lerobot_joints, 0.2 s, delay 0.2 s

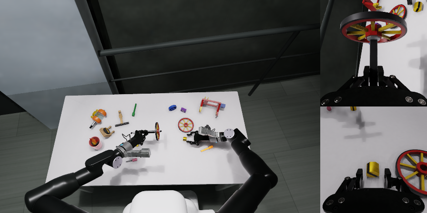R joints 57 48 -94 -55 57 -26 52, 457 -208 31, 18 84 -50, 98 -21 0, 37. L joints -69 64 98 -121 -10 21 0, 456 60 175, 65 -62 -44, -62 -10 -77, 12. Camera 50 -2 1277, 46 -3 -89, -6 -100 0
{"right_j1.pos": 57.4, "right_j2.pos": 47.9, "right_j3.pos": -94.3, "right_j4.pos": -55.5, "right_j5.pos": 56.6, "right_j6.pos": -26.1, "right_j7.pos": 52.1, "right_grip.pos": 56, "left_j1.pos": -68.9, "left_j2.pos": 64.2, "left_j3.pos": 97.7, "left_j4.pos": -120.8, "left_j5.pos": -10.3, "left_j6.pos": 20.8, "left_j7.pos": 0.1, "left_grip.pos": 18}

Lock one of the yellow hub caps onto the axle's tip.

{"right_j1.pos": 57.1, "right_j2.pos": 46.3, "right_j3.pos": -94.4, "right_j4.pos": -54.9, "right_j5.pos": 56.3, "right_j6.pos": -25.9, "right_j7.pos": 51.1, "right_grip.pos": 56, "left_j1.pos": -68.9, "left_j2.pos": 64.2, "left_j3.pos": 97.7, "left_j4.pos": -120.8, "left_j5.pos": -10.3, "left_j6.pos": 20.8, "left_j7.pos": 0.1, "left_grip.pos": 0}
